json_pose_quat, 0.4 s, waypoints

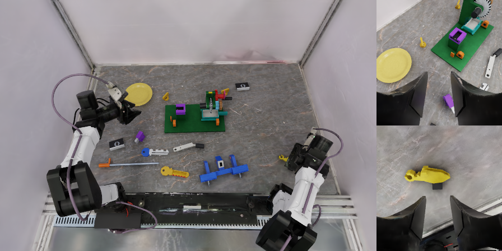R 147 -399 62, 44 -26 -86, -50 -87 0, 43. L 344 248 189, 63 -72 -30, -76 -65 -1, 40. Camera -160 0 962, 48 4 -88, 2 -100 -3
{"right": {"position": [0.147, -0.399, 0.062], "rotation": [0.070, 0.931, -0.249, 0.257], "gripper": 0.043}, "left": {"position": [0.344, 0.248, 0.189], "rotation": [0.244, 0.733, -0.337, 0.539], "gripper": 0.040}}

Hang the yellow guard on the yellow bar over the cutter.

{"right": {"position": [0.154, -0.401, 0.017], "rotation": [0.066, 0.932, -0.245, 0.260]}}
